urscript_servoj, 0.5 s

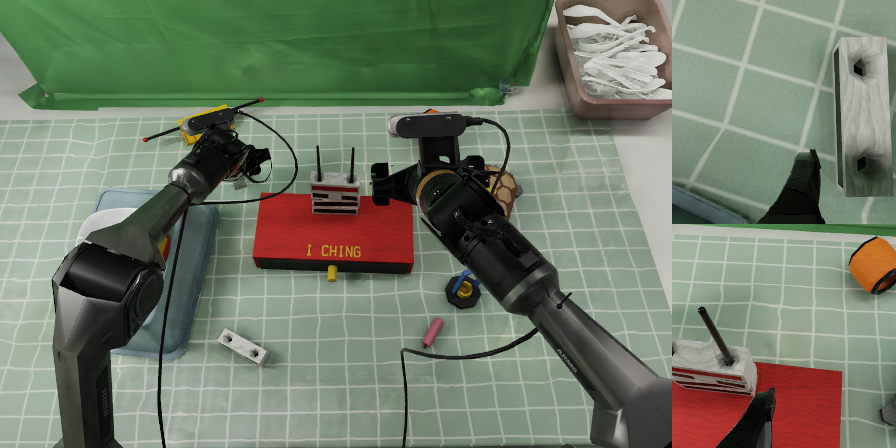R joints 34 87 -79 -27 49 39, 385 -129 262, 68 5 -73, 9 -100 2, 98. L joints -19 127 -102 24 48 -53, 522 190 57, 46 17 -87, 33 -94 -1, 52. Camera 6 -30 848, 45 2 -89, 2 -100 -2
servoj([0.5955, 1.5239, -1.3800, -0.4737, 0.8511, 0.6876]) # right
rq_move(5) # right
servoj([-0.3298, 2.2124, -1.7715, 0.4219, 0.8448, -0.9336]) # left
rq_move(122) # left

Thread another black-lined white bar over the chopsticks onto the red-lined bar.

servoj([0.3497, 1.4416, -1.3436, -0.1327, 0.8898, 0.2098]) # right
rq_move(3) # right
servoj([-0.3309, 2.2082, -1.7832, 0.4269, 0.8470, -0.9379]) # left
rq_move(119) # left
